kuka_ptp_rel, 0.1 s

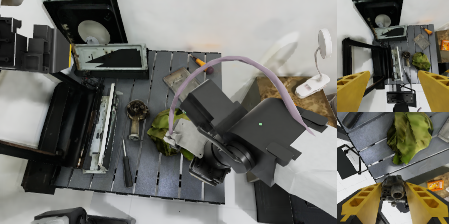R joints 44 78 56 -56 -2 -23, 183 -40 106, 11 17 -98, 93 -38 4, 45. L joints 12 76 98 -83 7 12, 275 267 318, 50 -2 -87, -3 -100 0, 94. Camera 67 9 560, 44 9 -89, 10 -99 -5

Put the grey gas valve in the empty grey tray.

R: PTP_REL {A1 -1.38, A2 3.52, A3 2.94, A4 0.10, A5 -0.08, A6 -0.28}
R: GRIP(0.0)
